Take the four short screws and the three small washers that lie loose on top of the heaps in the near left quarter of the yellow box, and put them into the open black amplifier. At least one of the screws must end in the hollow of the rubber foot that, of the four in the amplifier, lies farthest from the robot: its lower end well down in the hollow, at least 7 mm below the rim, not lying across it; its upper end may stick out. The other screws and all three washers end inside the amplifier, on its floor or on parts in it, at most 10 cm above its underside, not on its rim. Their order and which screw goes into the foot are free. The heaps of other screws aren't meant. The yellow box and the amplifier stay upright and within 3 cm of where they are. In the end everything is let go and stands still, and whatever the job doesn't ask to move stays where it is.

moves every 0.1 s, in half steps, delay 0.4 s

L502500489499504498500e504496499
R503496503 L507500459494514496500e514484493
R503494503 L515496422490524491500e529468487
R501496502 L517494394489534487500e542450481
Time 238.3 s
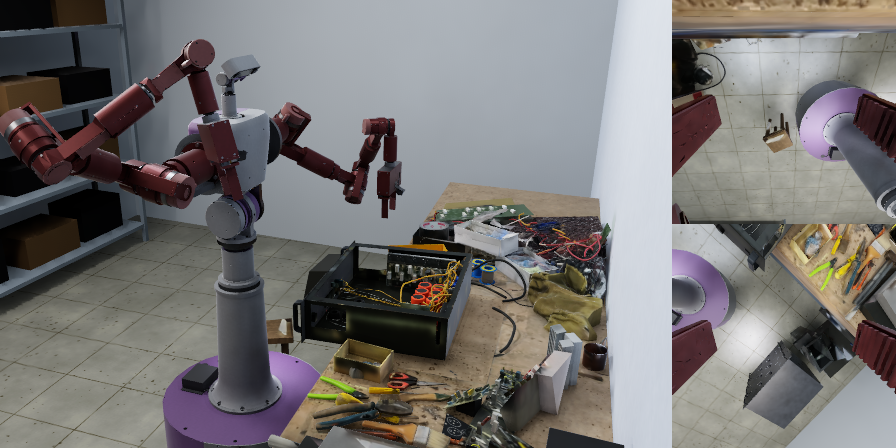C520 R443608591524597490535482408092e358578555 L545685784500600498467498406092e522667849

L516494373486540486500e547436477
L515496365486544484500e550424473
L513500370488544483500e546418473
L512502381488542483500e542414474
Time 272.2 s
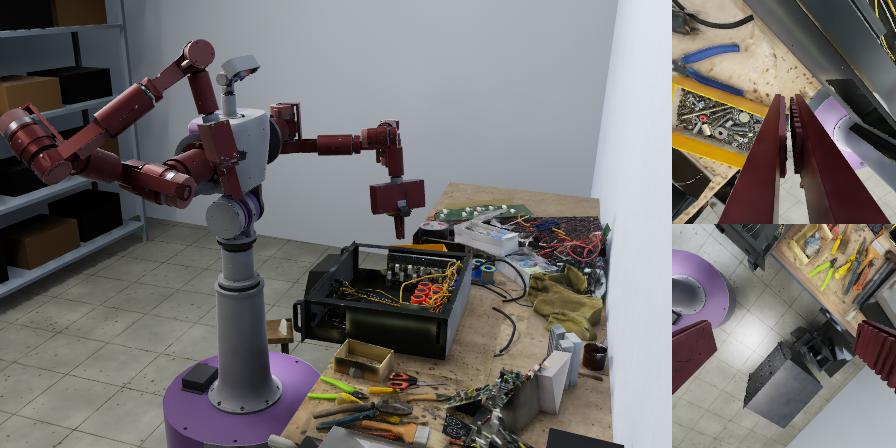C520 R443608591524597490535482408092e358578555 L547675700508598485409501458003e545616801

L497494492
hold
hold
L493520479e496504482
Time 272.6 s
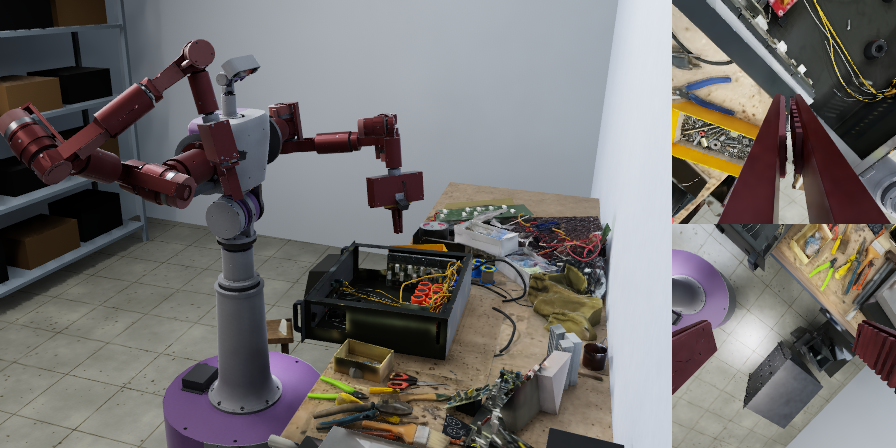C520 R443608591524597490535482408092e358578555 L544666687508599485410501457003e543610787

L474570429501498504500e479512435
L453624377502498506500e454524385
L442654351499498503500e432534359
L442648351497498497500e416536362
L449616376495498493500e416532386
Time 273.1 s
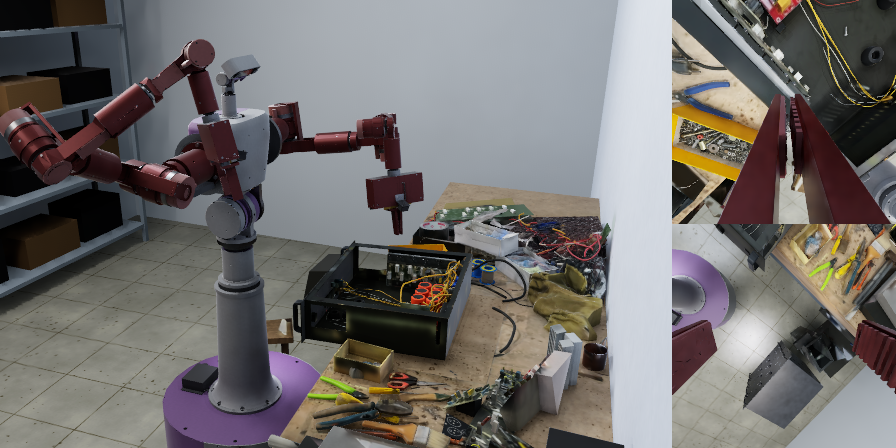C520 R443608591524597490535482408092e358578555 L543669682508599485410501456003e540610781

L465566421494500494500e443520431
L485522469e479508476
L498504494
hold
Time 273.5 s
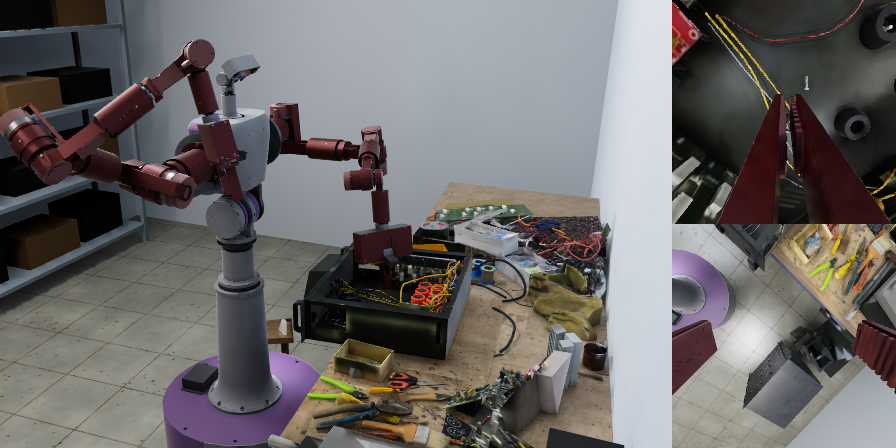C520 R443608591524597490535482408092e358578555 L534696655508598484411500454003e529615757

hold
hold
L500504500
L500508500
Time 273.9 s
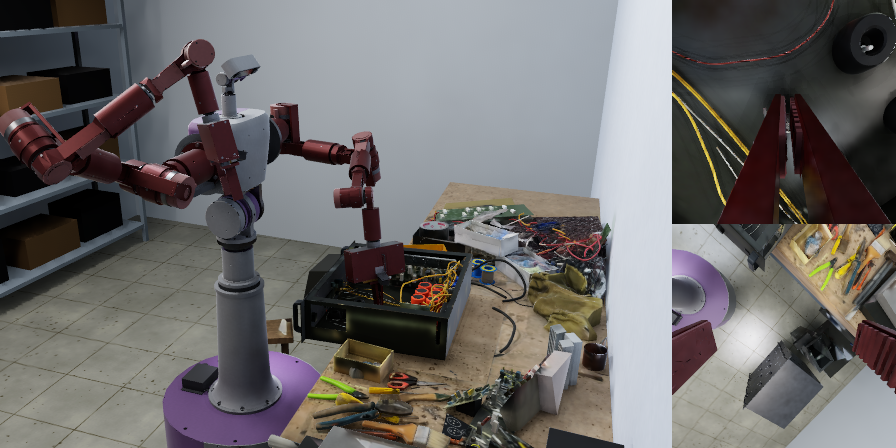C520 R443608591524597490535482408092e358578555 L529705645509598482411500454003e522618749

L500506500500500500514
L500502500500500500510
hold
hold
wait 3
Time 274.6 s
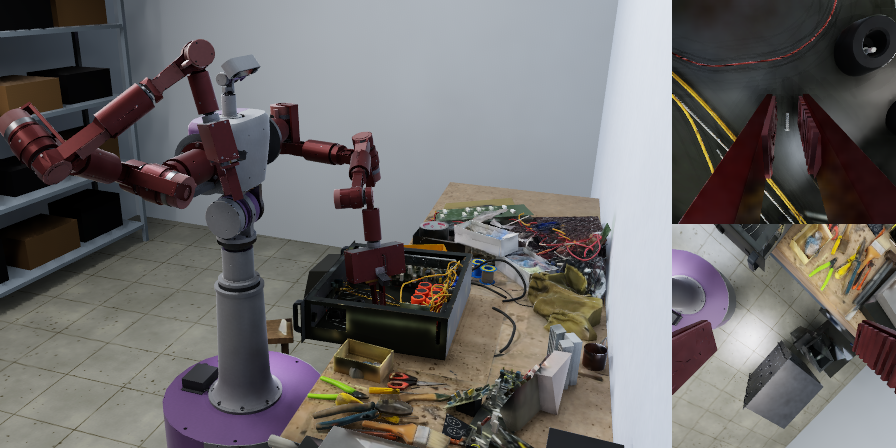C520 R443608591524597490535482408092e358578555 L529705645510598482411500454013e522618749

L502488506
L505476513
L514454533503502501495
L522434549505506502495
L528426560505506502500
L531424569505504502500
L533428573505506502500
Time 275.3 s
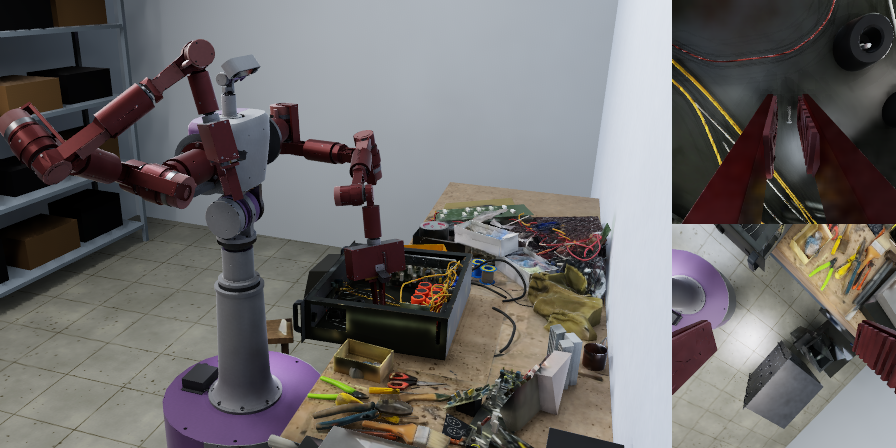C520 R443608591524597490535482408092e358578555 L529704646509598481411500455013e523617750

L533430575505506502500
L534432577505506502500
L535434579504506501500
L535436579504504501500
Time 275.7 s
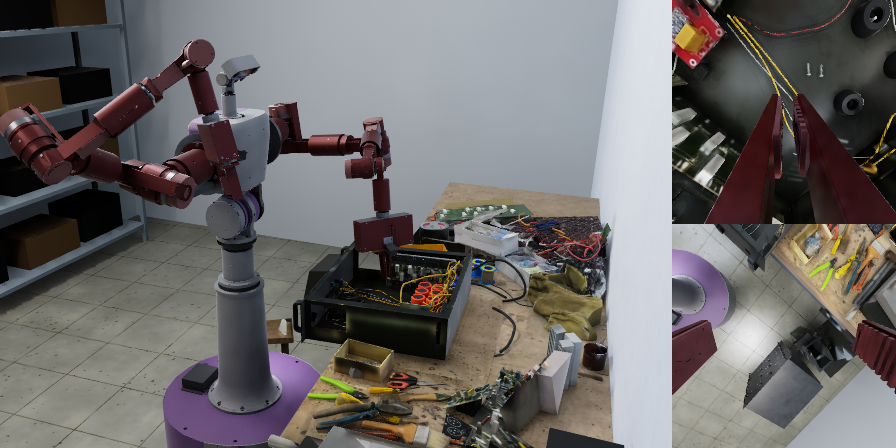C520 R443608591524597490535482408092e358578555 L534689659507599485409500458006e530609761

L535436579507506502500
L529446568507506502500
L522456554505504502500
L512476528
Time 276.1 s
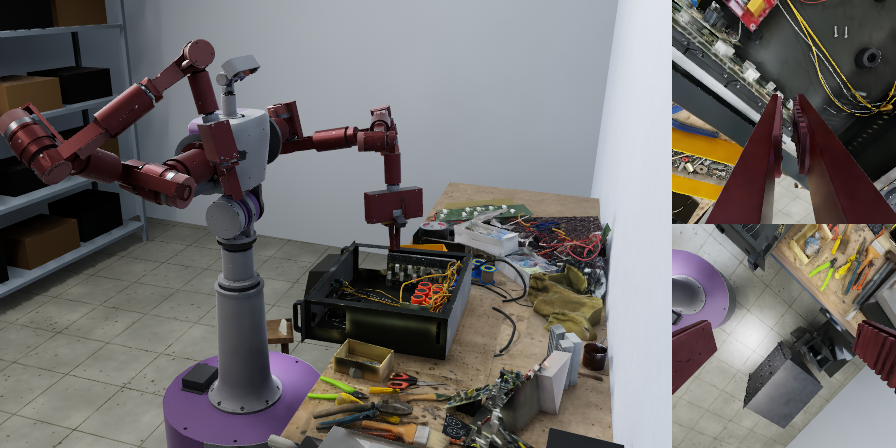C520 R443608591524597490535482408092e358578555 L542673678505599489407501463006e538600776

L505494507
hold
hold
hold
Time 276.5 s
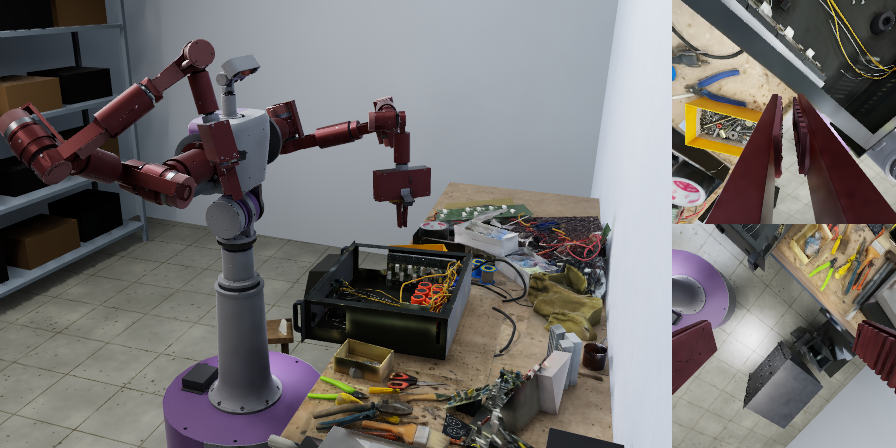C520 R443608591524597490535482408092e358578555 L548662691503600494406501467006e540596785

L505520513500502500500e507516512
L513570553504506501500e521554546
L514624599507512502500e532596582
L505654626508514504500e527622609
L491654633508514504500e512624617
L478628616505512502500e499604604
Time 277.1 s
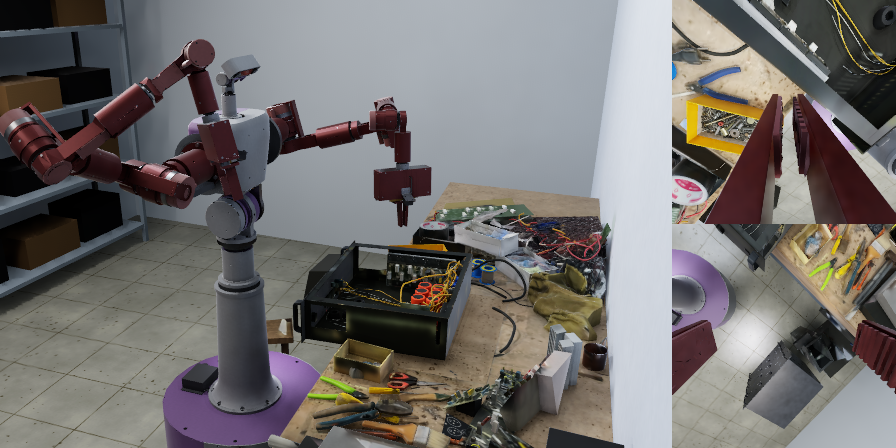C520 R443608591524597490535482408092e358578555 L548665694503600494405501468006e541599789

L478582574503506503500e493566569
L489532529e497526527
L498504505
hold
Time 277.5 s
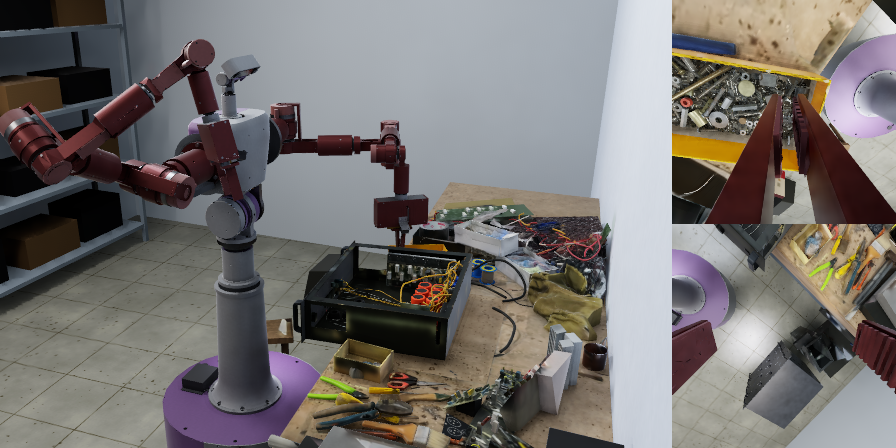C520 R443608591524597490535482408092e358578555 L548696719501600500402501479006e546620809

hold
hold
L500502500
L500504500
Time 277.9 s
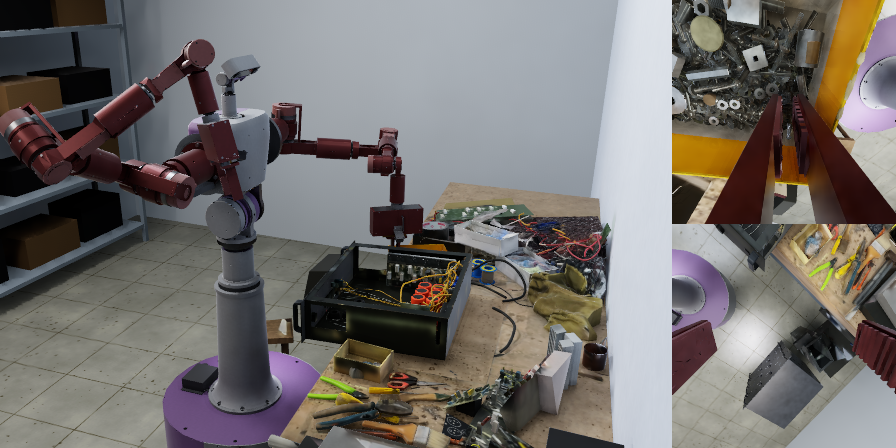C520 R443608591524597490535482408092e358578555 L546703726500600501402500480006e545628816

L500506500500496500500
hold
L501502502
L500504500
L500506500
hold
L500502500
L500504500
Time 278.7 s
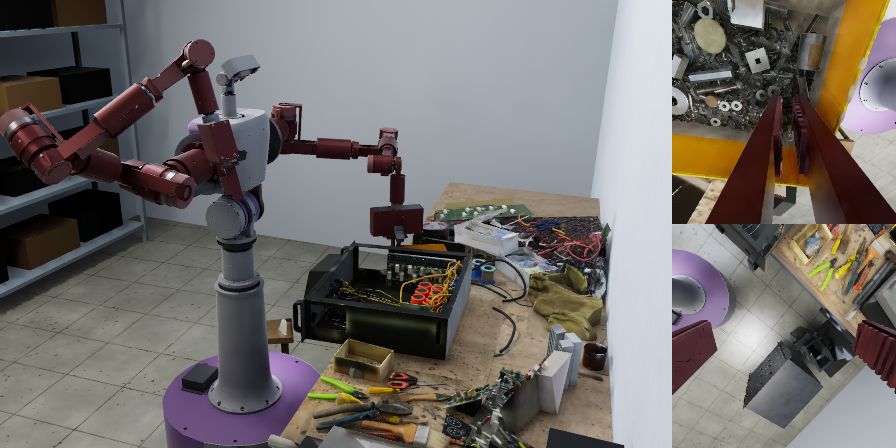C520 R443608591524597490535482408092e358578555 L547703726500600500402500479006e545628816

L500506500
hold
L500504500
L500504500
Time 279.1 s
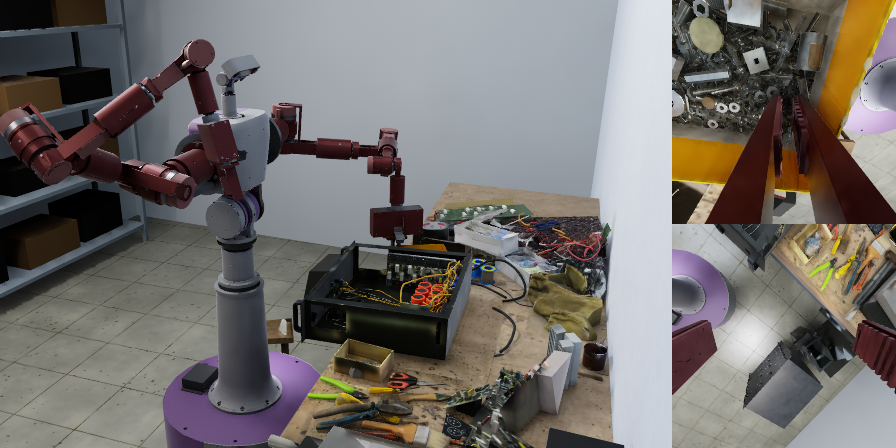C520 R443608591524597490535482408092e358578555 L547704726500600500402500479006e545628816

L500500500
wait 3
L499500503
L499500504
L499500504
L499500504
L499498504
L498500507
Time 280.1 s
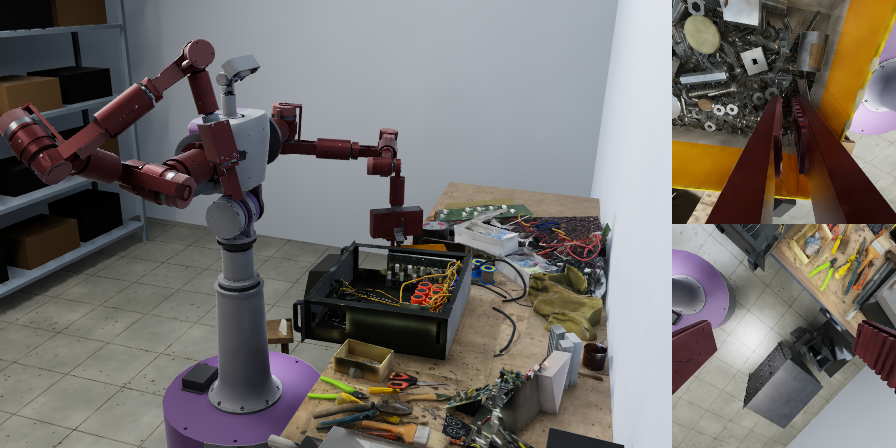C520 R443608591524597490535482408092e358578555 L546705726500600500402500480006e545629817

L498500507
L499498504
L499498504
L498500505
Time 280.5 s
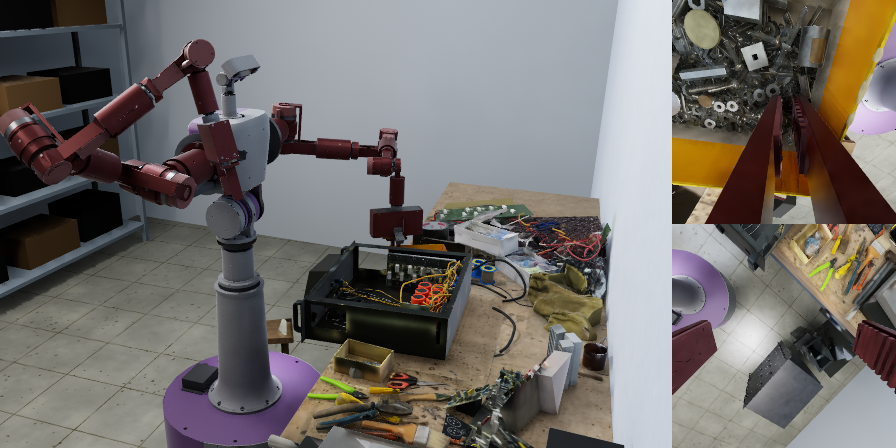C520 R443608591524597490535482408092e358578555 L546705727500600500402500480006e545629817

L498500505
L499500504
hold
hold
